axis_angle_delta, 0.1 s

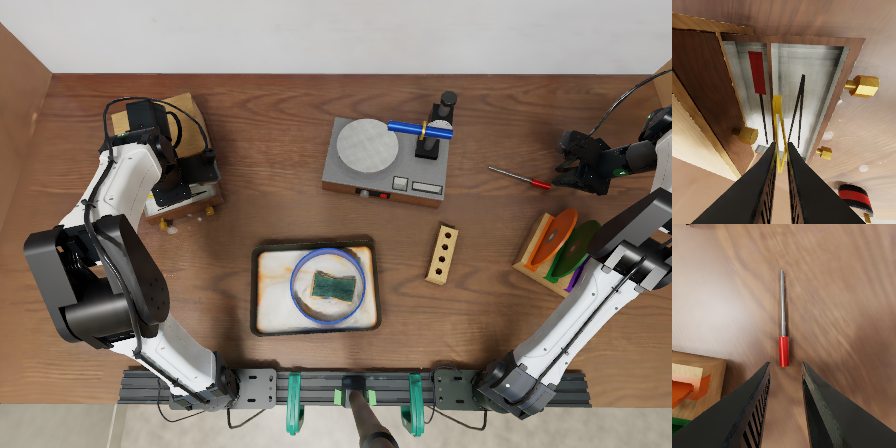R 438 -459 61, 21 42 -89, 91 -42 2, 32. L 396 390 80, 18 29 -94, -89 -36 -28, 11. Camera 64 35 786, 34 0 -94, 0 -100 0

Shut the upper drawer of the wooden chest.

right position: -0.1 0.7 -1.1; rotation: 0.46 0.42 0.78 1.8; gripper: 3.5
left position: -2.5 -1.3 -2.3; rotation: -0.26 0.96 -0.09 6.0; gripper: 1.0
